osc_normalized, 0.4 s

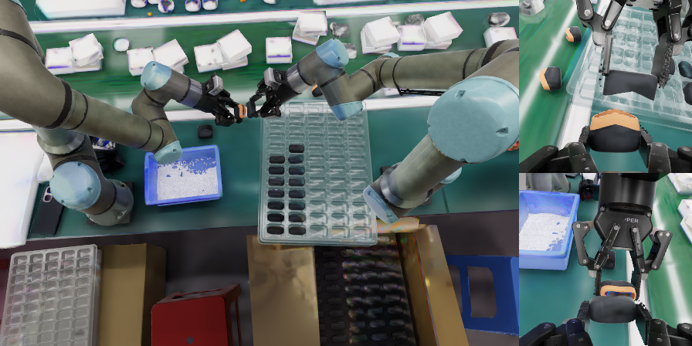R 247 -4 139, 0 68 -74, 100 6 6, 51. L 256 53 89, 0 -67 -74, -99 -9 8, 53. Camera -270 -2 1022, 32 0 -95, -6 -100 -1

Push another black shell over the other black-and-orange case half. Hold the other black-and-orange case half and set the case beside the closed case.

[0.011, 0.018, 0.034, 0.057, 0.058, -0.068, 0.76, -0.020, -0.002, 0.020, -0.049, -0.088, -0.097, 0.72]
